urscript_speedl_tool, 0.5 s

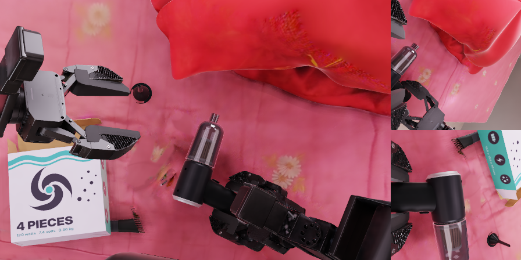R 50 944 54, -55 78 30, 45 -2 89, 41. L -90 759 168, 85 53 5, 25 -31 -91, 67. Camera 994, 0 98 19, 100 0 0

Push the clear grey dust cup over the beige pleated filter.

speedl(in_tool([-0.027, -0.001, 0.036, 0.00, 0.00, 0.02]), a=5) # right
rq_move(255) # right
speedl(in_tool([0.000, 0.000, 0.001, 0.00, 0.00, 0.00]), a=5) # left
rq_move(46) # left
